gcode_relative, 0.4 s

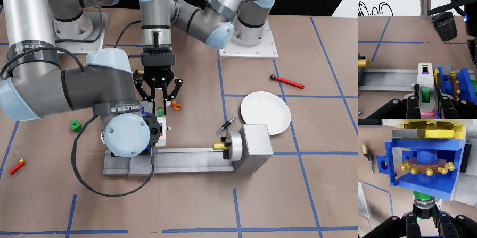R 535 -129 136, -47 -27 -84, 87 2 -49, 27. L 500 3 186, 70 5 -71, 4 -100 -2, 25. Camera 869 17 792, -49 6 -87, 2 100 5

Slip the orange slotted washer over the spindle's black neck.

T1 G91 G1 X0.0 Y0.0 Z0.0 A0.0 B0.0 C0.0 S0.2
T2 G91 G1 X-15.6 Y-1.5 Z12.7 A-0.1 B-0.1 C0.5 S24.3
